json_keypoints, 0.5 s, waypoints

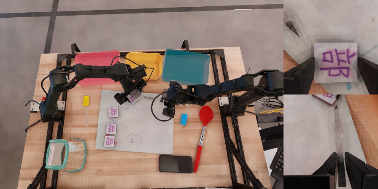R 62 -111 58, 20 58 -79, 96 -29 3, 8. L 96 43 21, -23 -18 -96, -62 78 0, 53. Camera -220 -9 972, 33 1 -94, -3 -100 -2
{"right": {"points": [37.8, -180.7, 152.9, 48.8, -107.2, 57.7, 75.6, -115.4, 58.6]}, "left": {"points": [124.1, 65.6, 135.4, 73.6, 71.9, 20.8, 118.9, 15.1, 20.7]}}

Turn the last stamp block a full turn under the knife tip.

{"right": {"points": [-50.1, -203.8, 102.2, 8.5, -132.2, 25.2, 22.8, -146.8, 25.2]}, "left": {"points": [108.7, 68.6, 146.5, 55.4, 66.7, 29.9, 133.7, 22.3, 29.6]}}
